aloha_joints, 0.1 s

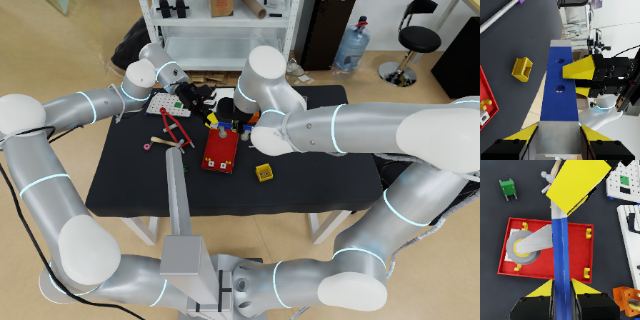R joints 61 -34 -25 126 -32 55 -29, 530 -30 207, 23 24 -94, 97 -1 23, 14. L joints 13 -50 -14 82 -4 -1 25, 534 54 215, -66 -67 -34, -24 -24 94, 36. Camera -115 -42 965, 55 -1 -84, 1 -100 2
[0.219, -0.876, -0.250, 1.430, -0.068, -0.013, 0.438, 0.42, 1.061, -0.602, -0.437, 2.202, -0.562, 0.958, -0.506, 0.16]

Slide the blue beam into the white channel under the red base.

[0.219, -0.876, -0.250, 1.430, -0.068, -0.013, 0.438, 0.00, 1.061, -0.602, -0.437, 2.202, -0.562, 0.958, -0.506, 0.28]
